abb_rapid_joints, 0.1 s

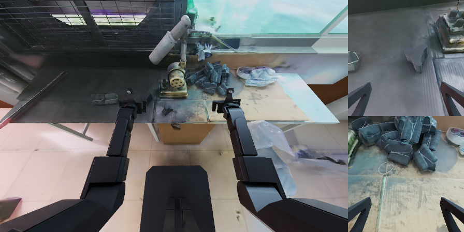R joints -6 8 -1 -86 0 0 34, 608 -274 145, 84 -10 -53, -3 -99 14, 99. L joints 6 -8 -1 86 1 1 -35, 609 258 141, 84 7 -54, 1 -99 -12, 99. Torso joints 0. Base. Camera 219 26 655, 49 0 -87, -1 -100 0
T_ROB_R: MoveAbsJ [-5.7,7.9,-0.7,-86.1,0.2,-0.3,34.3], vmax, fine, tool0;
T_ROB_R: g_MoveTo 99.2;
T_ROB_L: MoveAbsJ [6.0,-7.7,-1.1,85.8,0.7,0.9,-35.0], vmax, fine, tool0;
T_ROB_L: g_MoveTo 99.4;
Set_torso [0.0];
Set_base [0.0,0.0,0.0];

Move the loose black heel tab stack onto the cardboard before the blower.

Set_base [10.4,-2.0,0.0];
